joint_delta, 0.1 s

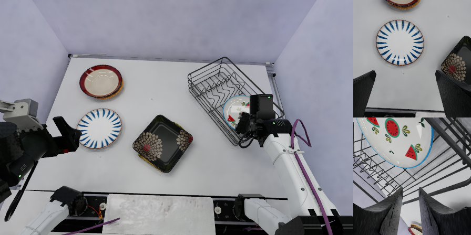R joints 2 71 54 -46 13 113, 309 -301 142, 46 -21 -86, -79 35 -51, 22. L joints -17 36 63 -60 -15 -19, 183 287 274, 86 2 -52, 10 -98 15, 92. Camera -22 -45 789, 47 -1 -88, 3 -100 2

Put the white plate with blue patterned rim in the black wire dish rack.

R593497568480538455499
